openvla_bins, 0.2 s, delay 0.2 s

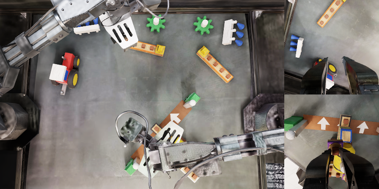R 53 154 687, 1 13 99, 59 -80 9, 12. L -68 -166 649, 2 12 99, 50 86 -11, 26. Camera 861, -1 -12 -99

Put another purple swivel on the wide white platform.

143 144 127 128 128 132 0 128 128 128 128 128 128 108
